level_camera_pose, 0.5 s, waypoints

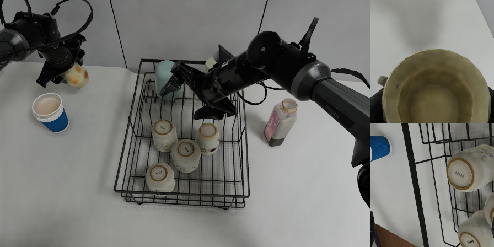R -5 477 366, -65 75 14, 73 67 -18, 90. L -320 566 546, -10 92 37, 56 -26 79, 60. Camera 686, 0 84 55, 100 0 0
R499619342435575514573567482090 L420641386490592537556474579060

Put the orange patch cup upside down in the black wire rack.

R504609358407531519527594479091 L447630375540587529532457585048
